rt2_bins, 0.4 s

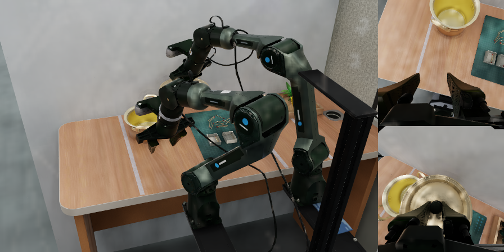R 430 84 161, 42 22 -88, 46 -89 0, 22. L 168 219 112, 37 10 -92, 27 -96 0, 60. Camera -690 379 734, 81 -23 -54, -27 -96 0

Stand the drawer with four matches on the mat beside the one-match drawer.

0 122 163 124 128 127 145 228 128 128 128 128 128 128 101
